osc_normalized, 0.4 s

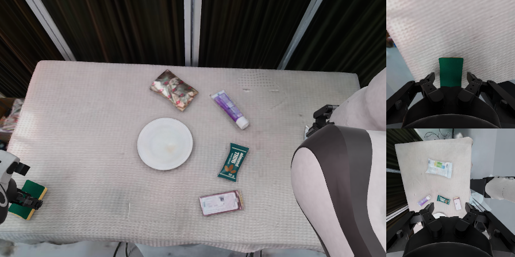R 340 -247 333, 5 0 -100, -100 1 -5, 85. L 269 458 29, -1 0 -100, -31 -95 0, 85. Camera 173 -21 848, 38 2 -92, 6 -100 1

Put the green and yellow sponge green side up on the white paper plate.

[0.000, 0.000, 0.000, 0.000, 0.000, 0.000, -1.00, 0.002, -0.003, 0.000, 0.000, 0.000, 0.000, -1.00]
